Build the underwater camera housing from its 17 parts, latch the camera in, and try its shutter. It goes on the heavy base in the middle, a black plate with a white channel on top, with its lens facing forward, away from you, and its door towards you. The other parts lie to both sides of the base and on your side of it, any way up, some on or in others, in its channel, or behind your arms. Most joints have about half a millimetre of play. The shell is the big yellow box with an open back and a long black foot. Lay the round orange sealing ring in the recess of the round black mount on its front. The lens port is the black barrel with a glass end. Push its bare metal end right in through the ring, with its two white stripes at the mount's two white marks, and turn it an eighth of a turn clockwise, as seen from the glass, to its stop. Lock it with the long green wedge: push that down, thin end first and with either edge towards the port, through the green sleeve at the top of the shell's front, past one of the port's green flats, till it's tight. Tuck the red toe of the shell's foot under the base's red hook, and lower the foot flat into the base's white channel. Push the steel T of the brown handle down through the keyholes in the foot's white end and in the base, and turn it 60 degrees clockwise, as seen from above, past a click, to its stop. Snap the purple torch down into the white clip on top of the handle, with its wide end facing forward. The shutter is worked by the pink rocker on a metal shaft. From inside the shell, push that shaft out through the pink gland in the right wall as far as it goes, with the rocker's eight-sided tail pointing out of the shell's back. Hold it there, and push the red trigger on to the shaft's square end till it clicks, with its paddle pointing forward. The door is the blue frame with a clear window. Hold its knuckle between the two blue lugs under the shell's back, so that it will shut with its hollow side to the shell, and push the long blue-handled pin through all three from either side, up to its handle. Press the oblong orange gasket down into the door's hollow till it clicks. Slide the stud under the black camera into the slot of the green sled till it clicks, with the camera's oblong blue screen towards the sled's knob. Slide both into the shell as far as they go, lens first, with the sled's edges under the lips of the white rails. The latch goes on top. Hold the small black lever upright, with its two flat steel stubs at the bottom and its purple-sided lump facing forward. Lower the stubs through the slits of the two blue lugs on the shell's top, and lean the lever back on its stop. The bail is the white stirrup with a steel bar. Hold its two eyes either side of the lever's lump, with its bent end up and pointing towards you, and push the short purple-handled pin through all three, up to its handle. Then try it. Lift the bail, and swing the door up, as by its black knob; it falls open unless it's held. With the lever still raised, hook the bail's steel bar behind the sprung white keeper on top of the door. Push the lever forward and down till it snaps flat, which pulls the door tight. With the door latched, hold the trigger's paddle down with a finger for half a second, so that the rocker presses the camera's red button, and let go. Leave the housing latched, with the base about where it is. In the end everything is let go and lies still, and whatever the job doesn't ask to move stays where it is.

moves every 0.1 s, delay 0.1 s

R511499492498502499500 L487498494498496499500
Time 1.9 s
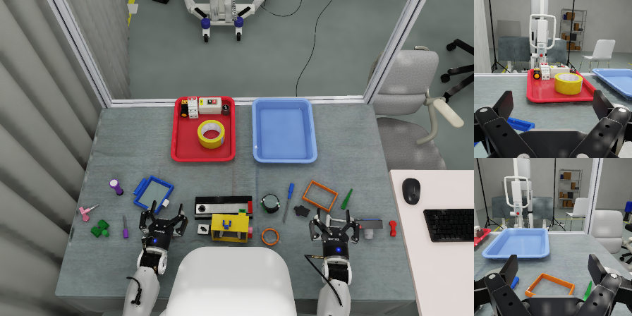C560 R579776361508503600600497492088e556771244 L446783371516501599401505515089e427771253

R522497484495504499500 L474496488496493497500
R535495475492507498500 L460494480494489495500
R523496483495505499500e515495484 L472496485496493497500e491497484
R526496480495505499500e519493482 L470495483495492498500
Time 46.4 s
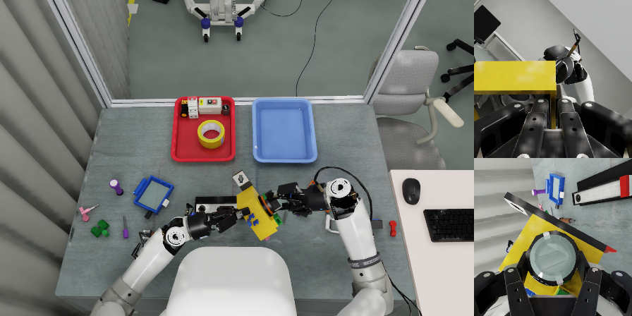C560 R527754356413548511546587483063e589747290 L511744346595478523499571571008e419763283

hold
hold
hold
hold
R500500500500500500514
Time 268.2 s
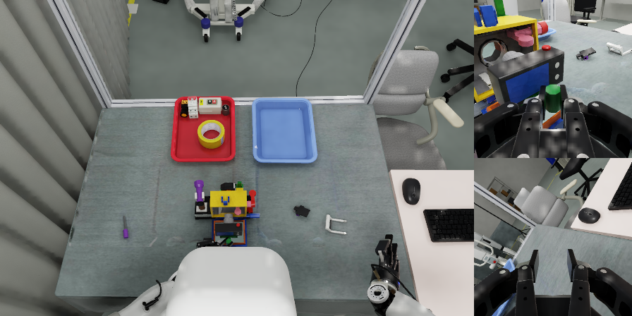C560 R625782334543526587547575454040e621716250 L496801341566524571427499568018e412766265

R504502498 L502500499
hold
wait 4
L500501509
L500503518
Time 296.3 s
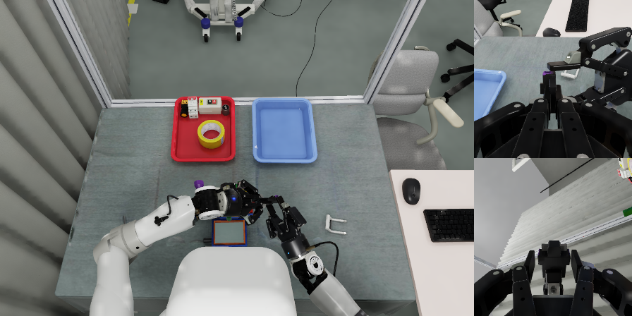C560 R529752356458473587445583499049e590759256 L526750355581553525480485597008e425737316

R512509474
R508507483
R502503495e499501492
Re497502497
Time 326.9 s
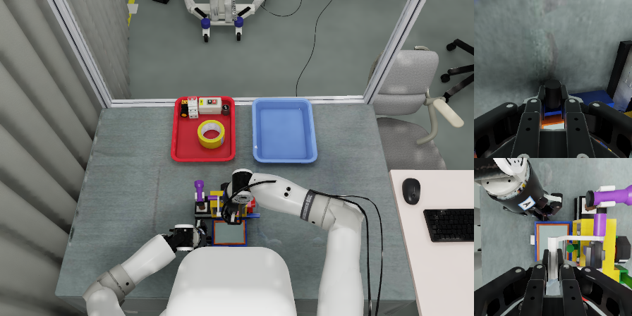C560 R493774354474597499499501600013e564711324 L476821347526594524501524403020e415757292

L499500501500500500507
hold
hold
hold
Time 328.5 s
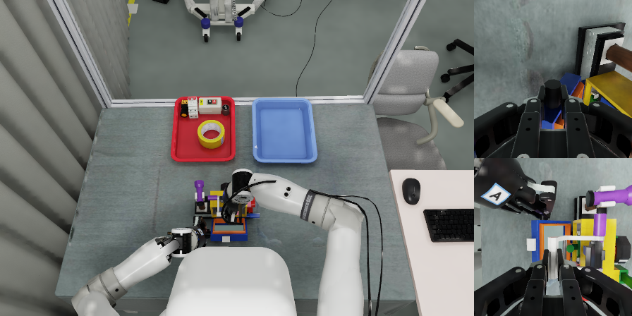C560 R493774354474597499499501600013e564711324 L476804349525588541501542409020e409755289

L499482516507501500500
L499484517507500500500
L499487516506500500500
L500488516506500500500
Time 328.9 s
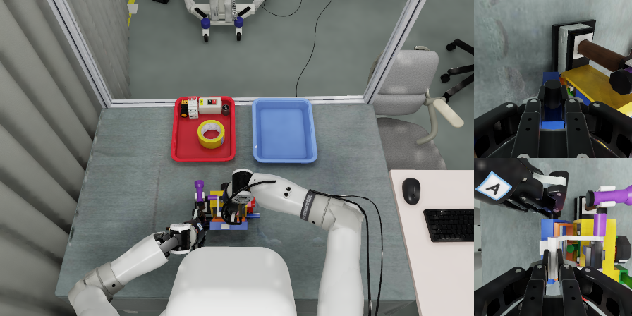C560 R493774354474597499499501600013e564711324 L476798355525584548500550413020e408752292

L499491515505500500500
L500493513504499500500
L500495510503499500500
L500497507
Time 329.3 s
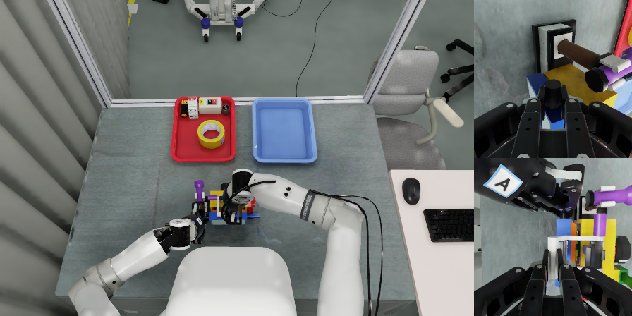C560 R493774354474597499499501600013e564711324 L476795360525581553501555417020e408751294

L500498504
L500499502
L500499502
hold
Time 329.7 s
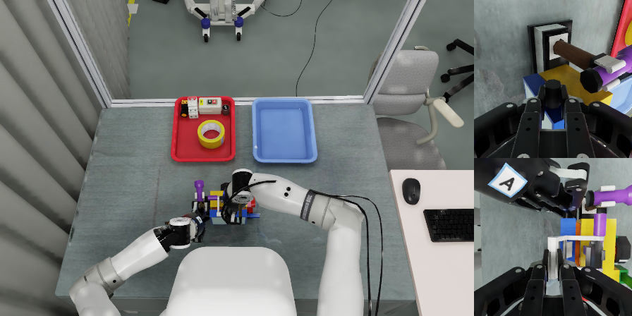C560 R493774354474597499499501600013e564711324 L476794361525580554501556417020e408751295

hold
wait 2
L500499502501500500500
L500498503
L500499503
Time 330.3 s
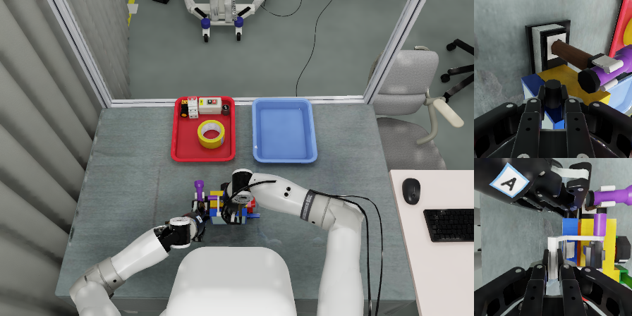C560 R493774354474597499499501600013e564711324 L476794362525580555501556417020e408751295

L500499504502500500500
L500499503
L500499502
L500500500
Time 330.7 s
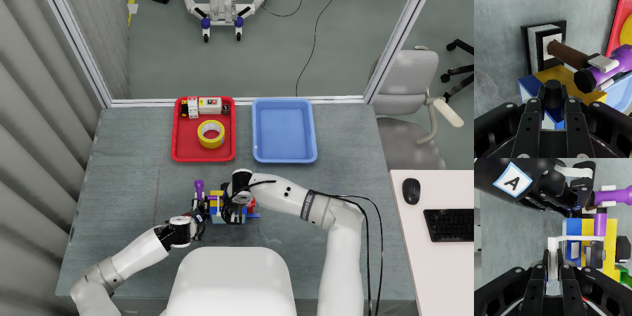C560 R493774354474597499499501600013e564711324 L476794363525579556501558418020e408751295

hold
L500500499
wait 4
R500505499509500500490
R500511498518500500490
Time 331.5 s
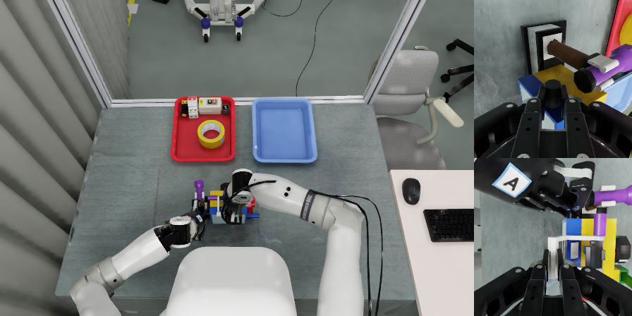C560 R492774354475597502499498600013e564712324 L476794363525579556501558418020e408751295

R502514495519500501490
R502514495519500501490
R501509496511500500490
R501505496
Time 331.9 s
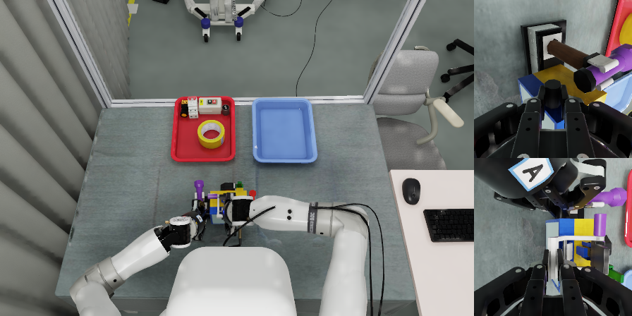C560 R492778354474592528500471596013e569715322 L476794363525579556501558418020e408751295

hold
hold
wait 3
R501504499504500500490
R500506499508499500490
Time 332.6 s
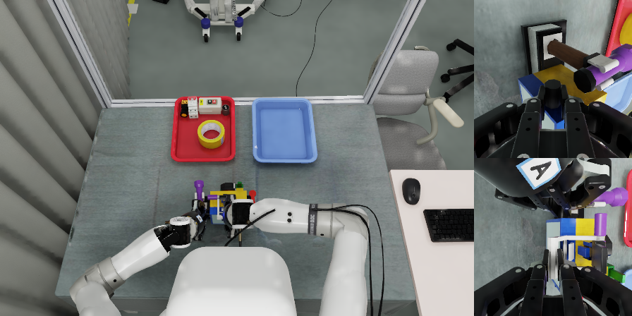C560 R493779353475592531500468595013e569716322 L476794363525579556501558418020e408751295

R500507499509499500490
R500507500509500501490
R500507500509500501490
R500507500509500500490
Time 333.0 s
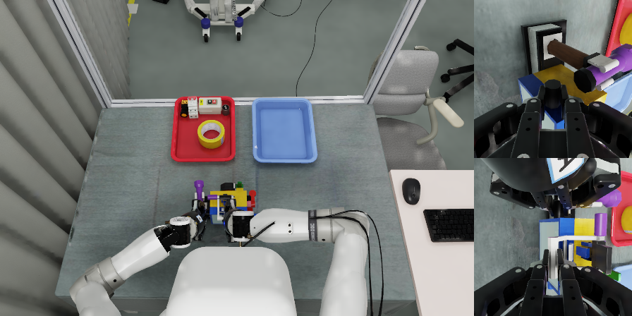C560 R493781354474586543499455589013e570719321 L476794363525579556501558418020e408751295

R500504499505500500490
R500502498
hold
hold
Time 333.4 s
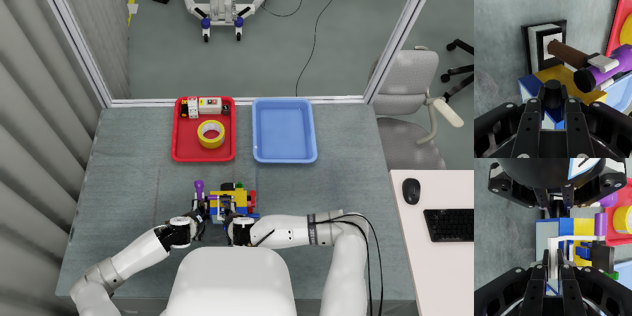C560 R493782354474583549500449586013e570721320 L476794363525579556501558418020e408751295

hold
R500501499500500500514
R500501499500500500509
R500500499500500500506
hold
R500499502
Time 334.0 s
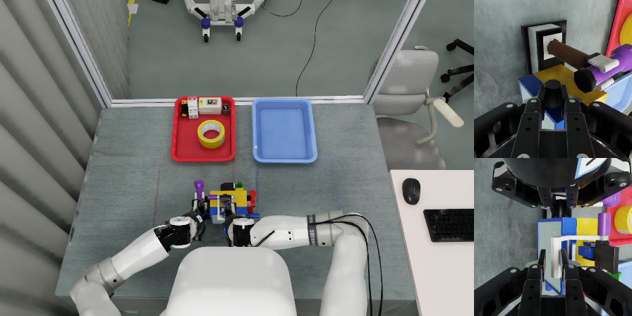C560 R493783353474584548500450586021e570721320 L476794363525579556501558418020e408751295

hold
R501496499
R502493497
R503488495
R504485494
R498483502504509509479
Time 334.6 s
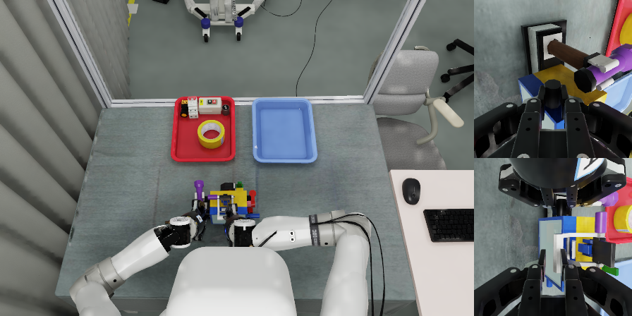C560 R494780351474584548499450587021e571720319 L476794363525579556501558418020e408751295

R492481509507519517479
R495490507504523519490
R497496508502523519500
R501505509500524518500
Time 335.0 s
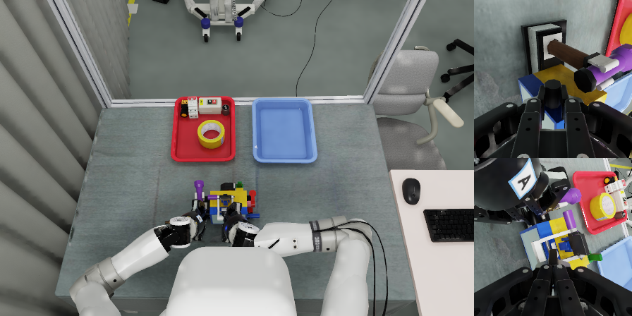C560 R493773355472572563535447577000e572726317 L476794363525579556501558418020e408751295

R503510511499525518500
R503513509499520514500
R501511507499514510500
R500506504499507505500
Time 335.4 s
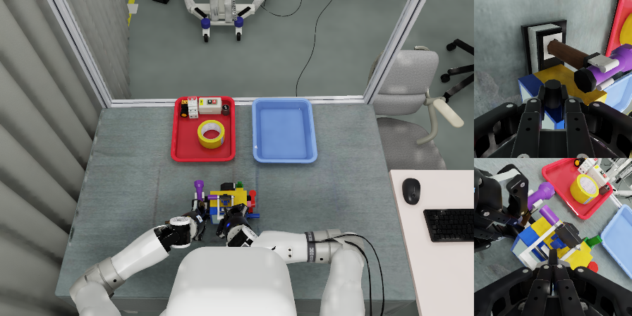C560 R494777359478566571568459560000e570735313 L476794363525579556501558418020e408751295

R499502501e498508495
Re499506496
hold
hold
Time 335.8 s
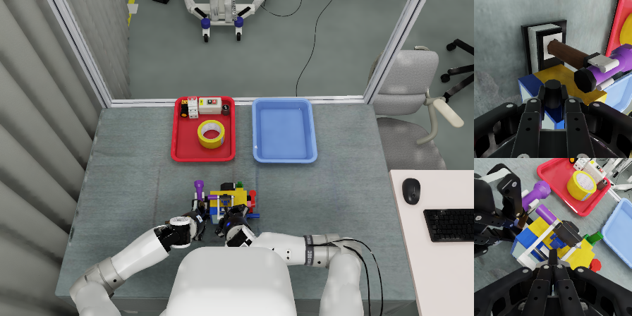C560 R494778360478566572572461558000e569738311 L476794363525579556501558418020e408751295

hold
R499496507
R498493513499499500500
R498491515498499500500
R499491513498500500500
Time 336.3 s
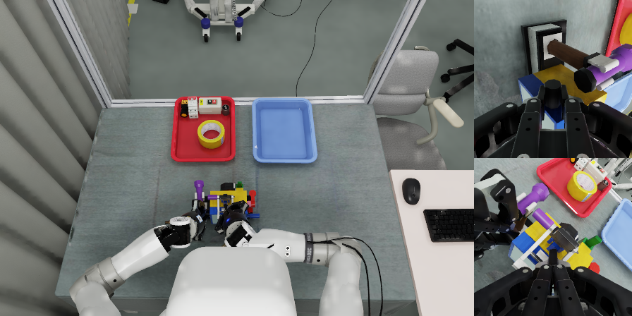C560 R494777363478568570571462559000e568738312 L476794363525579556501558418020e408751295

R499492513498500500500e497500501
R499494514498500500500e496500501
R499499513497501501500
R499498513
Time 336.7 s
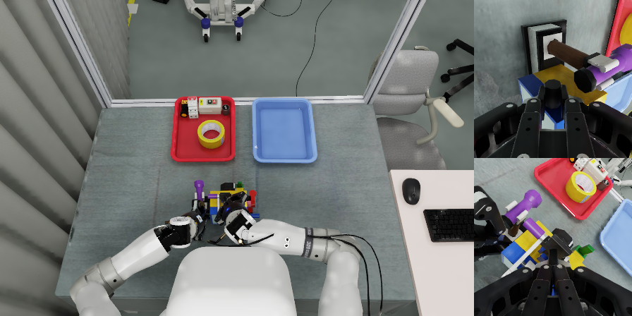C560 R494775368478570568571464560000e567736313 L476794363525579556501558418020e408751295

R497497515498500500500
R496497516
R493496518499500500500
R492497518498500500500
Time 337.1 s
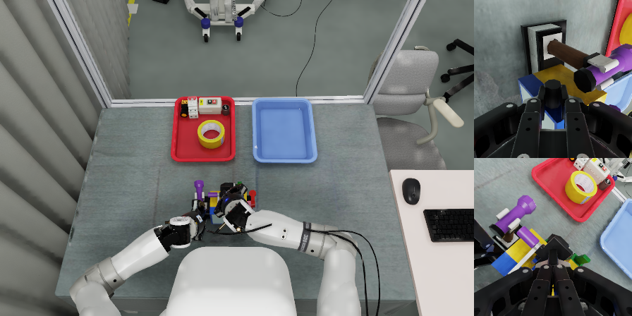C560 R493774374478573565571466561000e565735314 L476794363525579556501558418020e408751295

R495499516498500501500
R498502514498500501500
R501505511497500500500
R500505509
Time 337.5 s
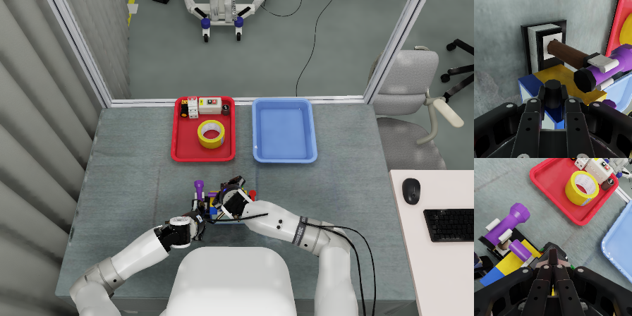C560 R491776380478575562571469563000e561734316 L476794363525579556501558418020e408751295

R500505507498500500500
R500505505497500500500
R500501503
hold
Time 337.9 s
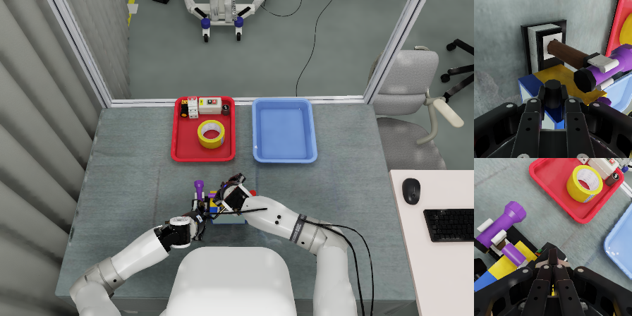C560 R492778382478577559571471564000e559733317 L476794363525579556501558418020e408751295

hold
hold
L500500500500500500514
L500500500500500500509
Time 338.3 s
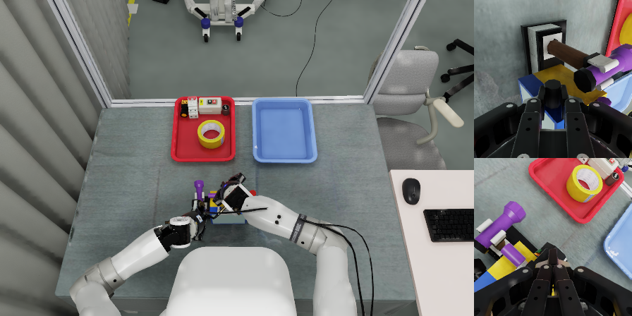C560 R492778382478577559571471564000e559733317 L476794363525579556501558419021e408751295

L500500500500500500505
hold
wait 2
R501481497 L499496497
R503463494 L498492494
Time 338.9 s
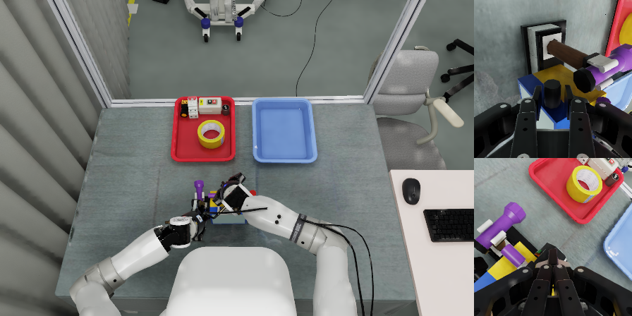C560 R492777382478578559571471564000e560733317 L476793363525579556501558419029e408751295

R521478503494509502500 L496487490
R537504509486517503500 L495484486
R544515508483519502500 L472492488504496501500
R543514505482518502500 L450501491509492503500
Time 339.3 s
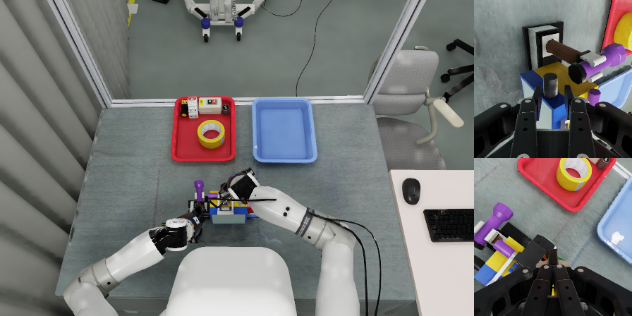C560 R501771382483584551581482556000e563729318 L473787360524577558502560420029e404749292

R536522501483516503500 L438507489509490505500
R530530498485515504500 L440506488509490505500
R519531495490511504500 L440505487509490506500
R510527496495508503500 L440505486508490506500
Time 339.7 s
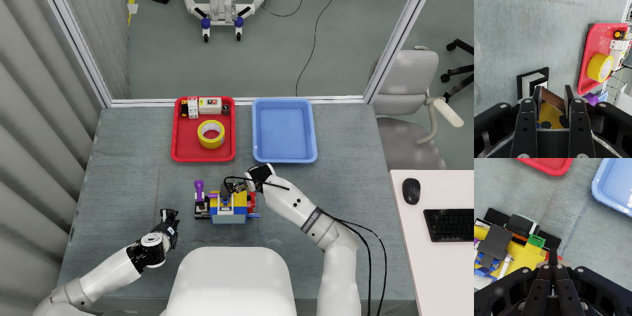C560 R513780382487593535592498540000e565731317 L449787358510568573509572432029e390745279

R504516497498504502500 L440504485508490506500
R501507498 L441503484508490507500
R501502499 L441503483507491508500
R501502499 L441502483507491508500
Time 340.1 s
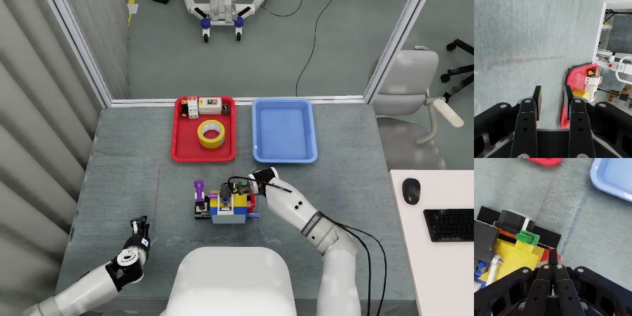C560 R515785382487594533594501535000e565733315 L424787353493556582512582445029e380737267

R501502499 L440501483508491508500
R501502499 L441501482507491508500
L442500481506492509500
L443498480507492509500
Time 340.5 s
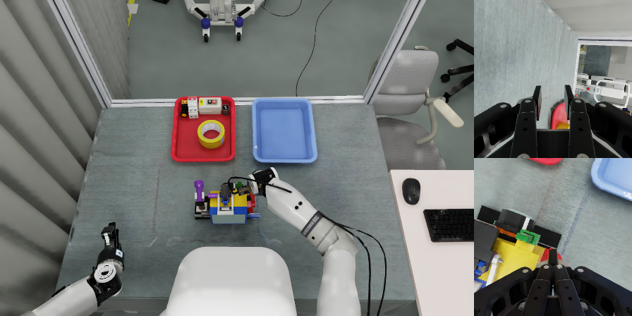C560 R515785382487594533594501535000e565734315 L399785348476543587509590458029e374729259

L443498479507492509500
L443498478506492509500
L455498482504494507500
L467499486503496506500
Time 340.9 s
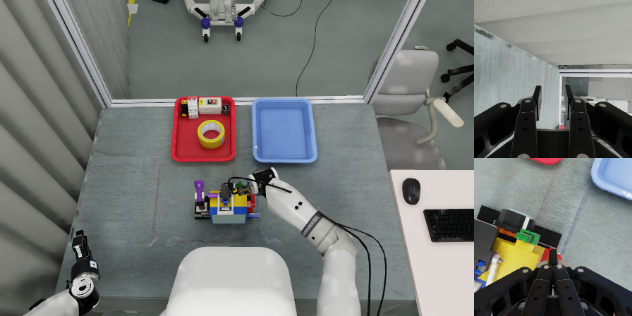C560 R515785382487594533594501535000e565734315 L376783341462529588502595470029e371722255

L484500492501498503500
L495502496
hold
hold
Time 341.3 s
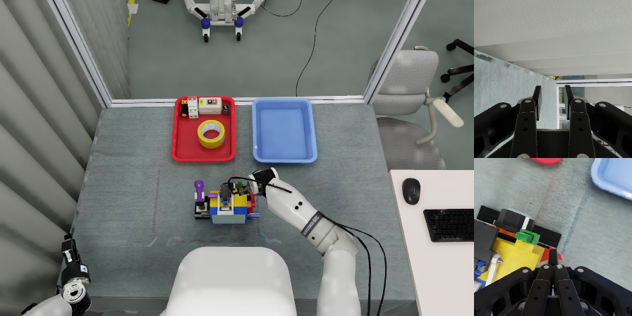C560 R515785382487594533594501535000e565734315 L370783339459526587499596472029e370720254

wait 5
R501507500
R501513500499500499500
R501515499
R498512499
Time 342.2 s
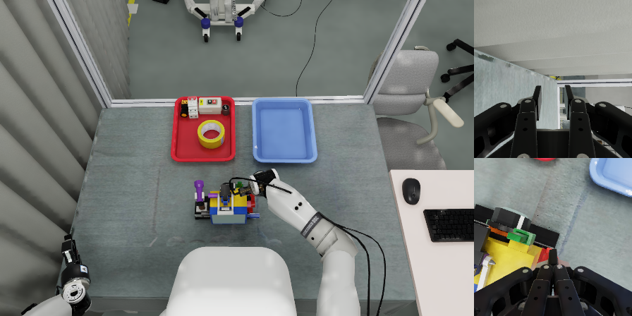C560 R516788382488594532594501534000e565735315 L370783338459526587500596471029e370720254

R499511499
R499509498
R499505498
R499502499
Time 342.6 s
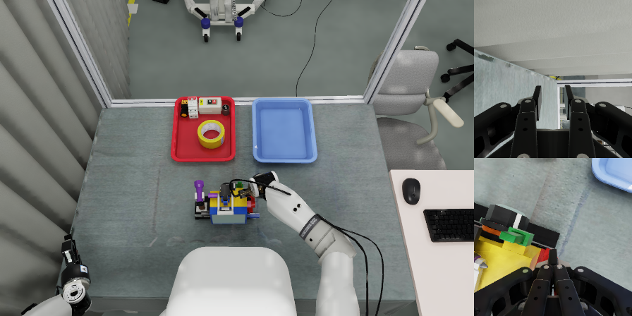C560 R516792382488594532594501534000e564736314 L370783338459526587500596471029e370720254

hold
hold
R498501499
R498501499
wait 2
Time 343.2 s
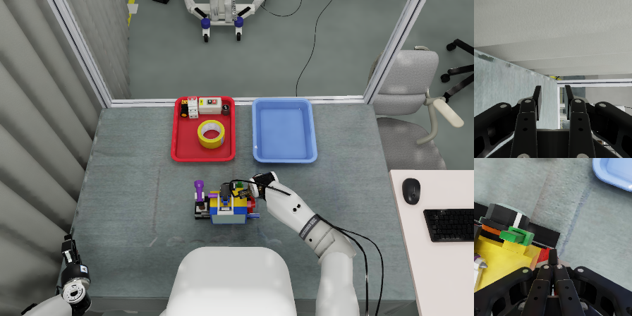C560 R516792382488594532594501535000e564736314 L370783338459526587500596471029e370720254

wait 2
R500502500
R500503500
R501504499
R501504499
R501504499
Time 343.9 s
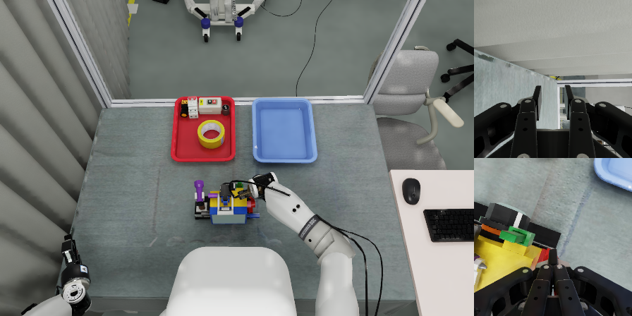C560 R516793382487594532594501535000e563737314 L370783338459526587500596471029e370720254

R501504499
R501503499
R501503498
R501503498
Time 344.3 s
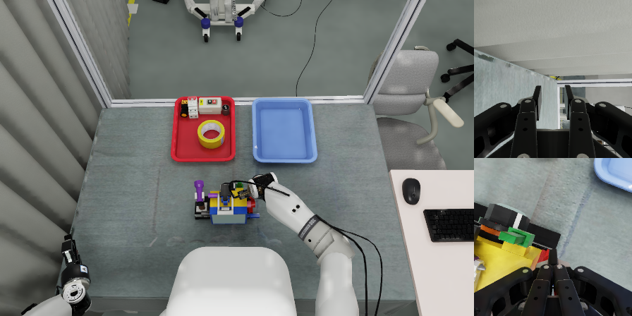C560 R516793382487594532594500535000e563737314 L370783338459526587500596471029e370720254

R501503498
R501503498
R501503498
R501503498
R501502498
R501502498
R500500500
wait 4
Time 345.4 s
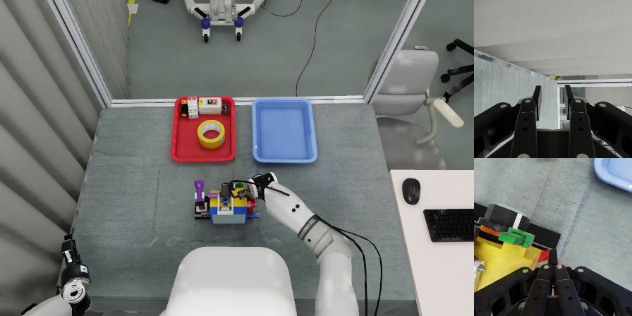C560 R516793382488594532594500535000e563736314 L370783338459526587500596471029e370720254

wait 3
R500495499501500500500
R500489499
R500474500
R501461502
R523475501506506508540
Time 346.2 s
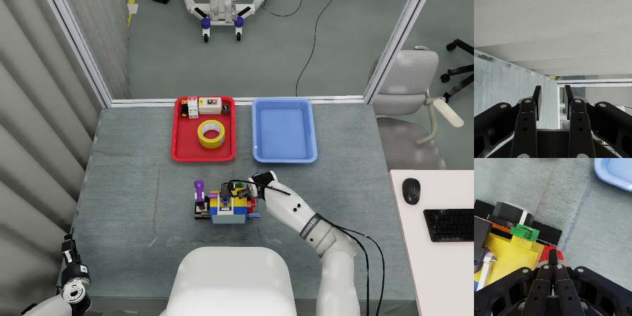C560 R515787380488594531594500535000e566736313 L370783338459526587500596471029e370720254

R546496498509513516540
R561511489508517516540
R559509487509517514521
R558507486509518513508
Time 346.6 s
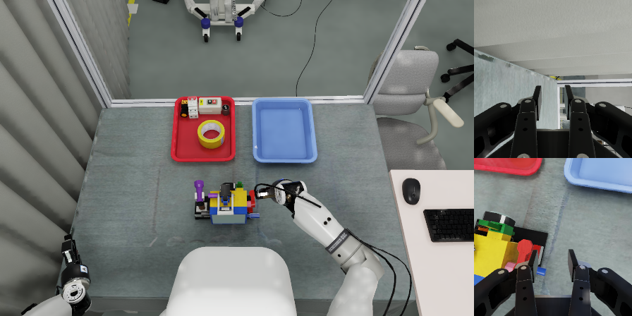C560 R531784378476586546597516520045e583740301 L370783338459526587500596471029e370720254

R559507484510518512500
R558506482510518510500
R557506480510519510500e528505446
R556503479510519509500e523503447
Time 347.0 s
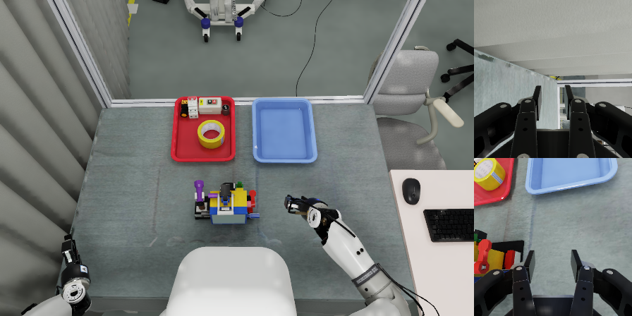C560 R554786372476572565595533499049e596747279 L370783338459526587500596471029e370720254

R557503477509519508500
R555502477510520508500
R554502475510520507500
R553500473510520507500
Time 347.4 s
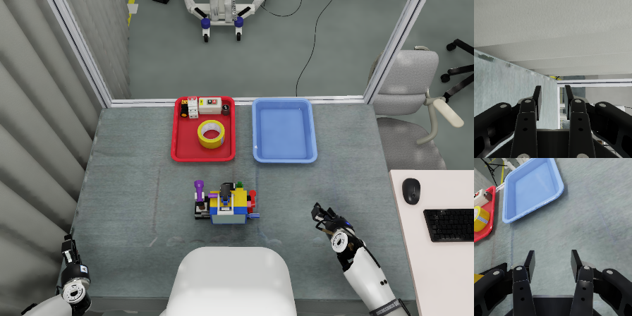C560 R576786363488558581586546479049e601749258 L370783338459526587500596471029e370720254

R553500473510520507500
R551499472510520507500
R551499471510521506500
R550498470511521506500
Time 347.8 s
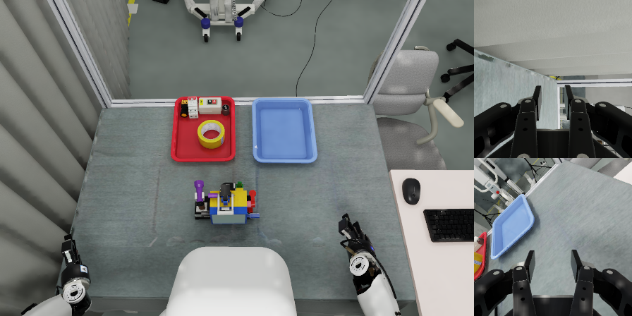C560 R597785352508544589572559464049e598751240 L370783338459526587500596471029e370720254

R550497470511521506500
R551497469511522506500e484504474
R550496468511522506500e484504478
R540497474508517504500
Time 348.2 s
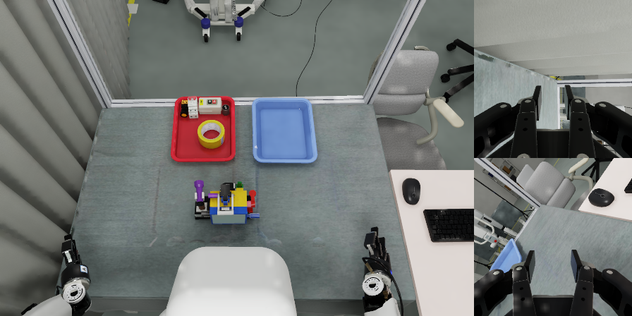C560 R617784340532530590553572456049e591753228 L370783338459526587500596471029e370720254

R529498480506513503500
R516497490504507501500
R506498497
R503497500
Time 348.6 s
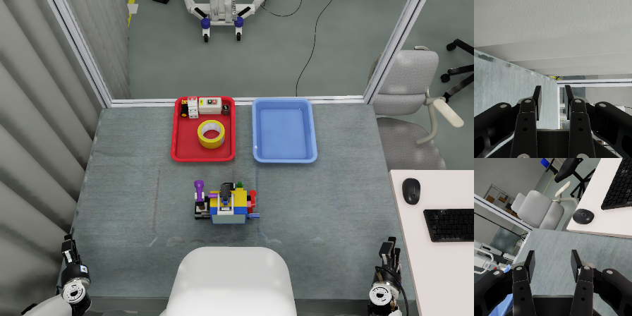C560 R626784333544526586544577454049e587754225 L370783338459526587500596471029e370720254

R503497500
R503497500
R503497500
R502498500
hold
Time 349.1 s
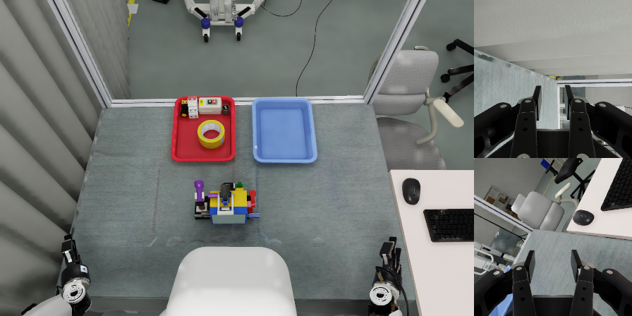C560 R627783333544525586544577454049e587754225 L370783338459526587500596471029e370720254

hold
hold
hold
hold
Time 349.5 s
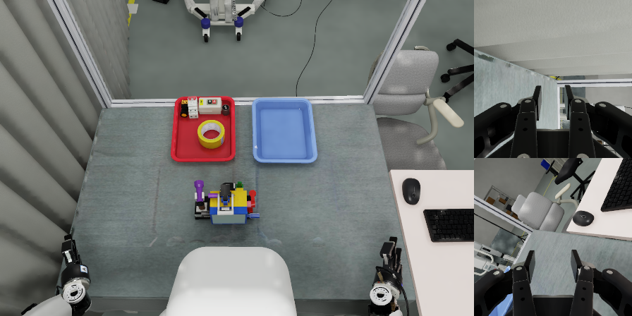C560 R627783333545525586544577454049e587754225 L370783338459526587500596471029e370720254

hold
hold
hold
hold
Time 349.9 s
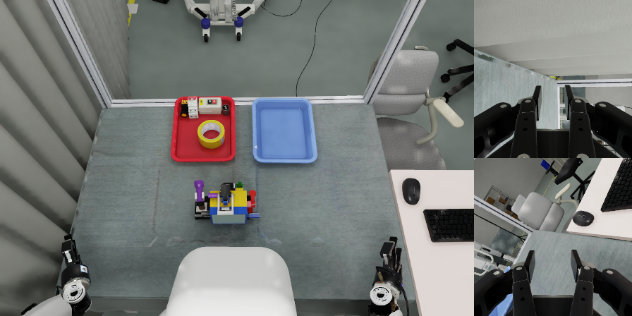C560 R627783333545525586544577454049e587754225 L370783338459526587500596471029e370720254

hold
hold
hold
hold
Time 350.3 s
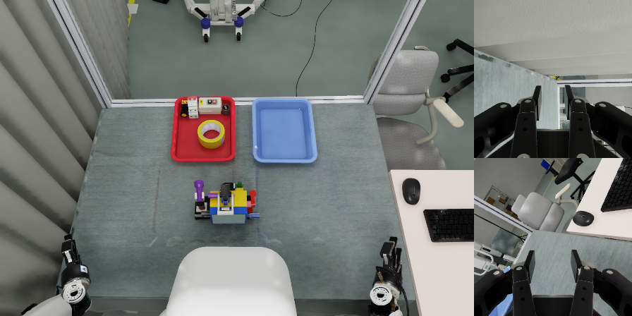C560 R627783333545525586544577454049e587754225 L370783338459526587500596471029e370720254

done
